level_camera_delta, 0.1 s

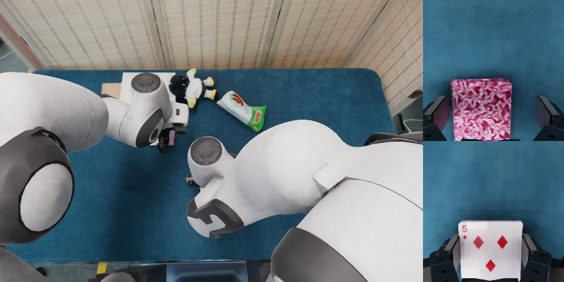R -11 853 199, 1 100 1, 100 -1 5, 54. L -157 851 363, 0 100 -1, -1 -1 -100, 78. Camera 875, 0 92 38, 100 0 0

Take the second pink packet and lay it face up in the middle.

R500507498499500500524 L504506509501500500501
